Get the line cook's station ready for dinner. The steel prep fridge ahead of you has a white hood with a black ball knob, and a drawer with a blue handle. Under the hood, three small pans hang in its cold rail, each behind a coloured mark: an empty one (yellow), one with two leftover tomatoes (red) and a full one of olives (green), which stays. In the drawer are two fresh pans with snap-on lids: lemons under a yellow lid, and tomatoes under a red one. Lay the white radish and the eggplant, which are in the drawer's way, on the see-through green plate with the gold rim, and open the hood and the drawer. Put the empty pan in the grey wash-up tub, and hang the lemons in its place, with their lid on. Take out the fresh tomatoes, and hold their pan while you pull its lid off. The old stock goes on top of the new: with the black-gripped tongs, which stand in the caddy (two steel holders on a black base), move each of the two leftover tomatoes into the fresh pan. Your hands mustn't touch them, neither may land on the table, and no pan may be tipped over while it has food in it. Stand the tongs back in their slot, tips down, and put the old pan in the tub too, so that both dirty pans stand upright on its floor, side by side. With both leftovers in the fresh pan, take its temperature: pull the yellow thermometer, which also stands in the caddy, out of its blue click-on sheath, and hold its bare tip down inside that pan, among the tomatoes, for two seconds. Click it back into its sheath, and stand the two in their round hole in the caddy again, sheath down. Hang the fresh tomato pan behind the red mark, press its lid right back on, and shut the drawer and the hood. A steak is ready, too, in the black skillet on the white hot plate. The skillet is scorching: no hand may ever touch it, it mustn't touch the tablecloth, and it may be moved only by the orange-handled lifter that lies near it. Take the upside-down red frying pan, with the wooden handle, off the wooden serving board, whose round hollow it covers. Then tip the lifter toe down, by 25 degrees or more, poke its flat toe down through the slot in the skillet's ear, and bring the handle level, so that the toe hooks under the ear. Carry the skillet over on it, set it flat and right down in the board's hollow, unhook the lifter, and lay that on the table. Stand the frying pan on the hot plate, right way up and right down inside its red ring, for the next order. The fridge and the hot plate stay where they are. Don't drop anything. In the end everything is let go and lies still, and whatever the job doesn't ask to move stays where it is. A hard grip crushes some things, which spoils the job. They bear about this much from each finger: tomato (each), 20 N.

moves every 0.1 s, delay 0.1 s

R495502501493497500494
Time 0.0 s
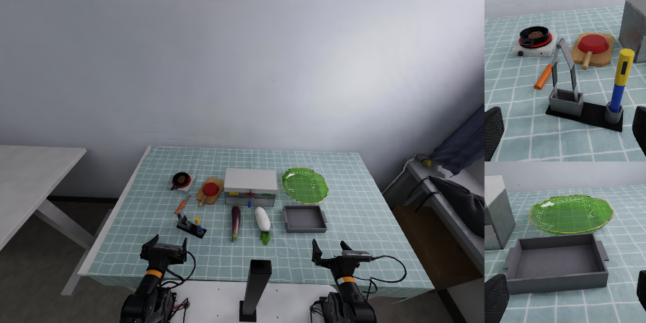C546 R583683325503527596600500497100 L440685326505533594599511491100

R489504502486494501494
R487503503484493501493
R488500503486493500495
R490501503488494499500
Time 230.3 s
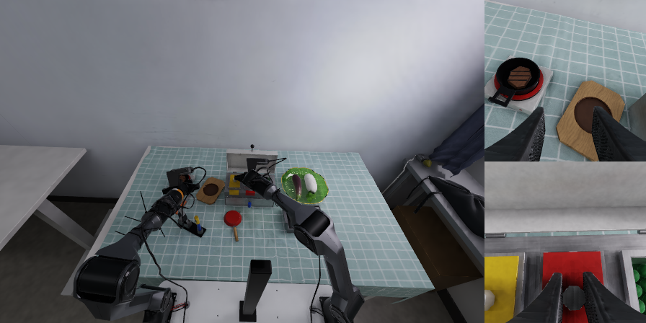C546 R513684400504575566600497497016 L445672383500552585599489507036

R501513499 L481509515499505505500
R499507501499499500490 L481509514498506505500
R499507501 L486517510495508504500
R500508500 L488529506492511505500
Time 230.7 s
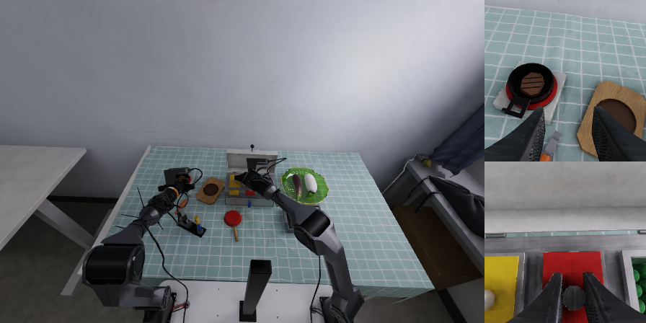C546 R513684400504575566600497497016 L438678387501553585600497500036

R499508500 L491536502491511505500
R499508501 L494539499491512504500
R500508500 L495540498492512504500
R500508500 L496539497492511503500
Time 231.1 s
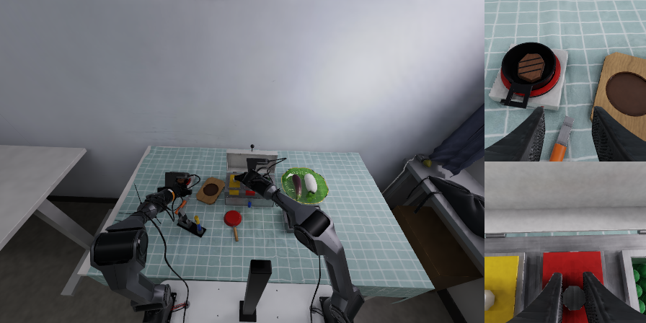C546 R513684400504575566600497497016 L436691387510563577599502486036

R499508500 L497536496492511503500
R500507500 L497532496493509502500
R500507500 L497526497495508501500
R500507500 L497519499496507501500
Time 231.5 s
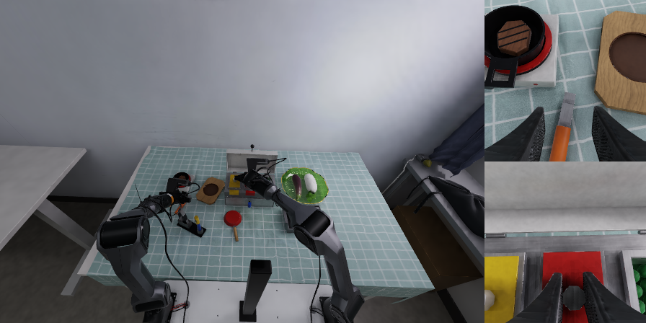C546 R513684400504575566600498497016 L435703384516570569597503475036

R499507500 L497514501497506501500
R499507500 L497510502498504500500
R500507500 L498507501
R500507500 L498506502
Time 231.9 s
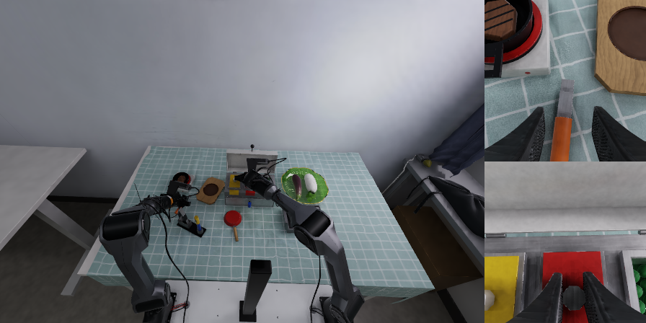C546 R513684400504575566600498497016 L435707384520573566595503469036

R500507500 L498506502
R500507500 L498507502
R500507500 L499508502
R499507500 L499507501
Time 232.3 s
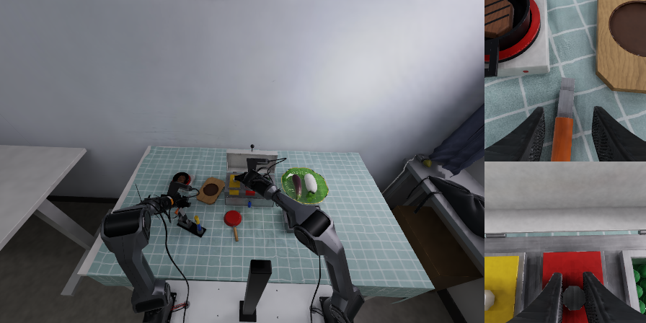C546 R513684400504575566600498497016 L434709384520573566595504468036

R499507500 L499504500
R500507500 L499502500
R500506500
R500507500
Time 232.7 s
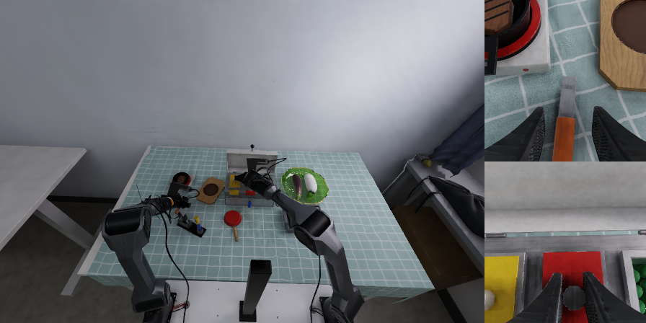C546 R513684400504575566600498497016 L434710384519573566595504468036

R499507500
R499507500
R500507500
R500507500
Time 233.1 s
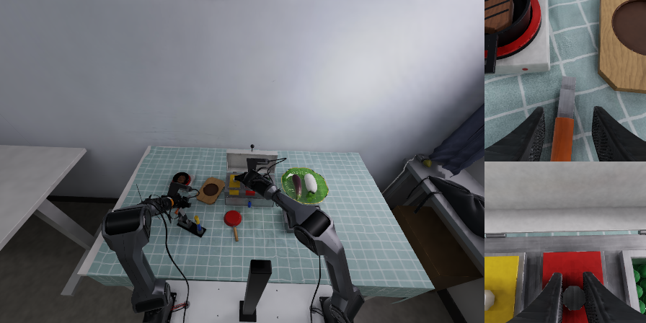C546 R513684400504575566600498497016 L434710384520572566595503469036

R500507500
R501512499498500499490 L497505500501501501500
R503518497496501498490 L494509500
R504523495495501498490 L496514500
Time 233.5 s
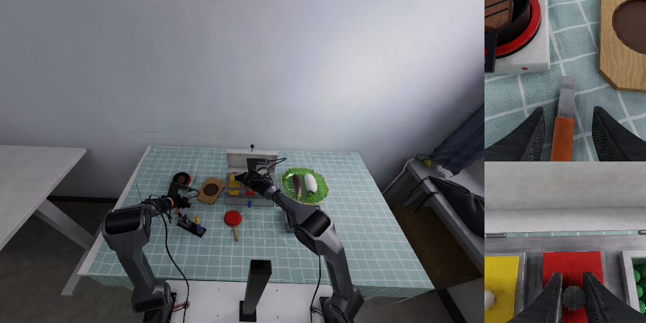C546 R513684401503575566600498497016 L434712384520572566595503468036

R505528494494502497490 L498517501
R506533492493502496490 L500515501
R506531492492502496490 L501512501
R506531492493502496490 L501507501
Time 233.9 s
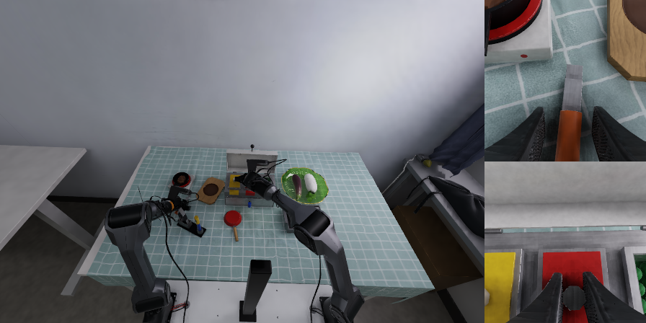C546 R513686400504575565600497497015 L433717384519572566595504468036

R506530492493502496490 L501504501
R506530492493502496490 L501502500
R506530492493502496490
R505524494494502497490
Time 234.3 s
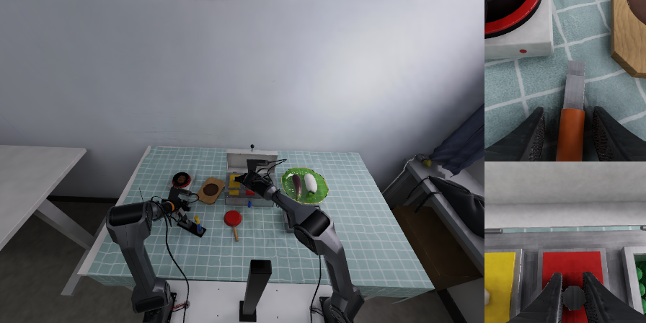C546 R513686400504575566600497497015 L433719384519572567595504469036

R504519496496501497490
R503516497497501498490
R502513498497501498490
R502511498498500498490
R501509499499500499490
R501506500
R500504501500500499490
R500503501
R500503501 L501500500500500500494
R500503501 L501500500500500500494
R500504501 L500499501500500500487
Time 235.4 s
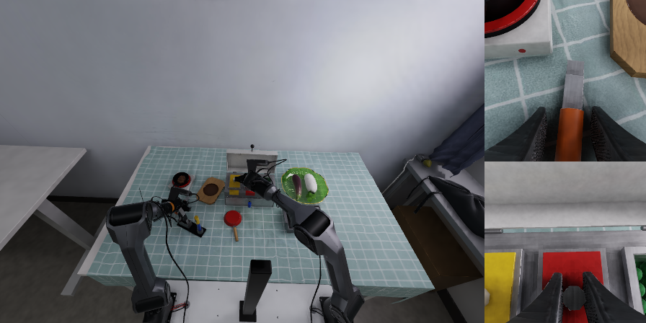C546 R513686400504575566600498497015 L433719384519572567595504468031

R501504501 L500499501500500500487
R500503501 L501500501500500500487
R500503501 L500500500500500500489
R500503501 L500500500500500500490
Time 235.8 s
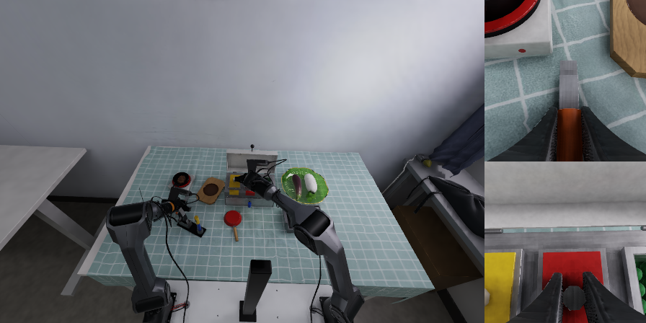C546 R513686400504575566600498497015 L433719384520572567595504468017

R500503501 L500499501501500500494
R500503501 L500500500500500500494
R500503500 L500500500500500500494
R501503500
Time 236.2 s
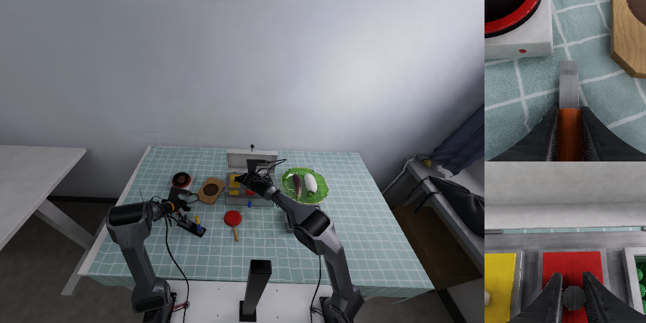C546 R513686400504575566600497497015 L433719384519572567595504469017

R501503500
R500503500
R501503500
R501502500
R500503500
R500503500
R501502500500500500519
R501502500500500500519 L499500500
R500489488500499500513 L495479503502500502490
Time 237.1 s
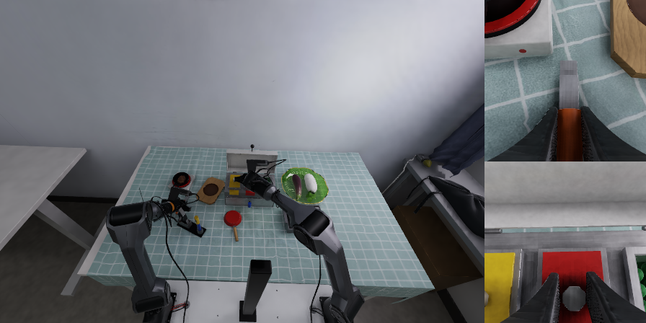C546 R513687401504575566600497498032 L433719384519572567595504469017

R499474475 L492458507503499504490
R504463483506497499500 L492459504503495508490
R505453495514493499500 L493470499503491512490
R505445508521490500500 L490475497502490518490
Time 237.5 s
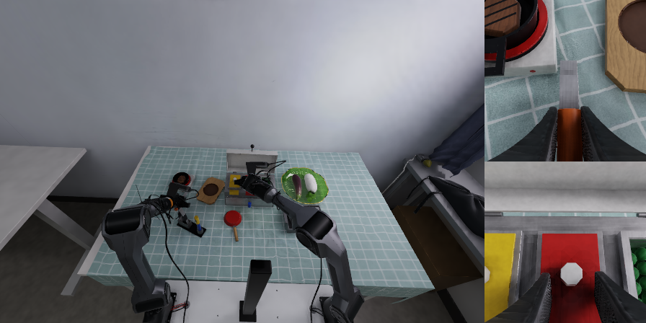C546 R514683396504574567600493501033 L433708386514571569595510470017

R506442514524489501500 L487474496500490522490
R507441515524489501500 L481469498499490523490
R506453511517493502500 L483476499498492516490
R504465506510497502500 L487482501496496507490
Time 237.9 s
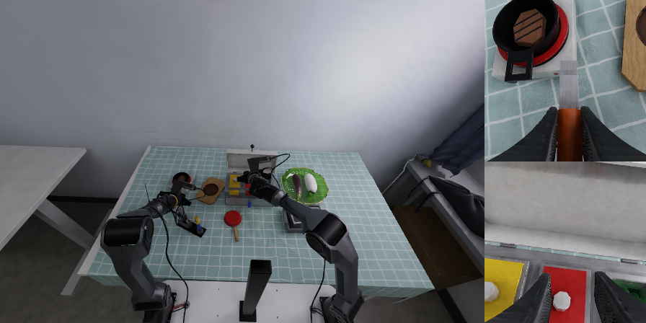C546 R515672401497558581599489512033 L429702385492571570592532478017

R505462506512495502500 L486477501491497507490
R507454509517493501500 L482472499485498506490
R509445512522490501500 L479469497479499504490
R510440513524490500500 L482476495478500495490
